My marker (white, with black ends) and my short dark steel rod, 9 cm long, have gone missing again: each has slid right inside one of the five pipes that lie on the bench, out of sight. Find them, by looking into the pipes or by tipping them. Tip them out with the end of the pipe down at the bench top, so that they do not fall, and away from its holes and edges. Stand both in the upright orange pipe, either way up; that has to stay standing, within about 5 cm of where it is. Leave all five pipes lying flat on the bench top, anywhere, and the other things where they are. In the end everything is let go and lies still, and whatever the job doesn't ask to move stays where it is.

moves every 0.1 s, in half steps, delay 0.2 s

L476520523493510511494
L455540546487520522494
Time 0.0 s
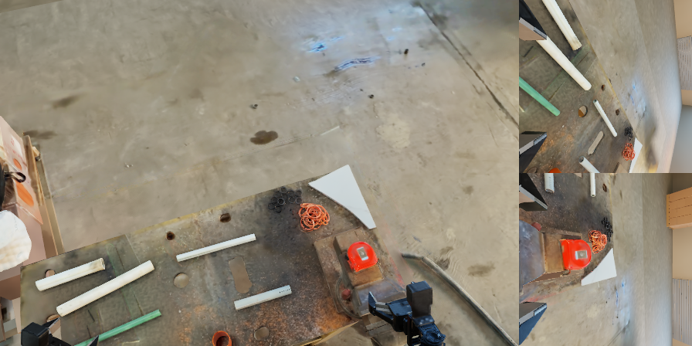C561 R582774321482558580597500523107e569769209 L389778295531560574593496464107e420761193

L437558567482530532486
L429568576477536538489e366458565
L424572580476538540483e369450580
L424572578476538540489
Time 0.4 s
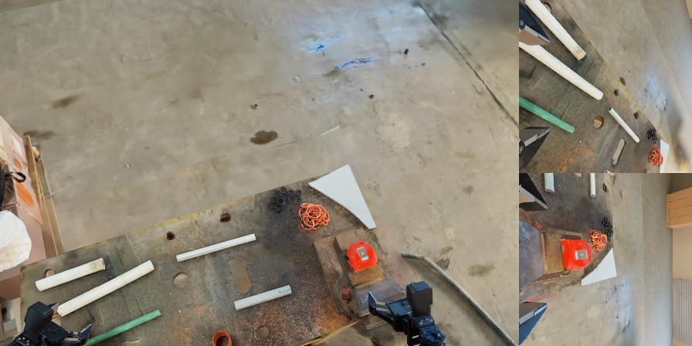C561 R582774321482558580597500523107e569769209 L377789306529574561585510448094e403756201

L424572578475536538484
L420572579474536541489
L420570579474536541483
L420568579475536538489
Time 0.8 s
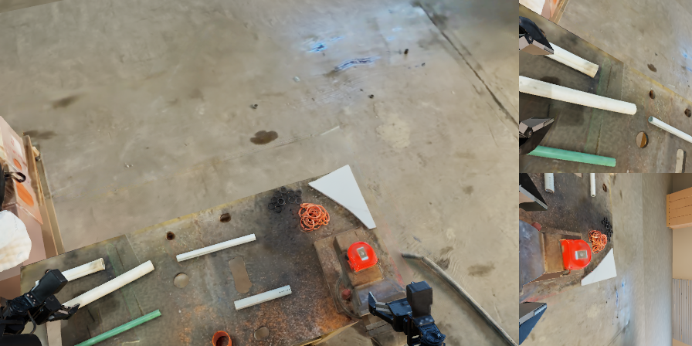C561 R582774321482558580597500523107e569769209 L361803322518590540563521425076e384746221

L428556572479530535486
L437546567483526529491
L467520546493514515494
L494500524
